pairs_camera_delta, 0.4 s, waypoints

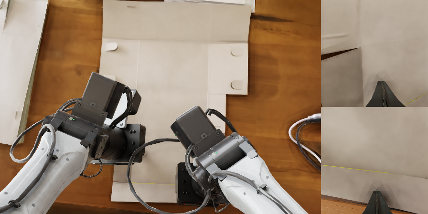R 62 159 910, -19 39 90, 98 8 17, 0. L -41 81 937, 46 20 87, 89 -7 -45, 0. Camera 951, 0 -19 -98

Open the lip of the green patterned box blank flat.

R: position x=-5 y=-2 z=+14 rotation rx=+1.5 ry=-1.5 rz=+1.0 | L: position x=-6 y=+2 z=+10 rotation rx=+0.2 ry=-2.4 rz=+0.2
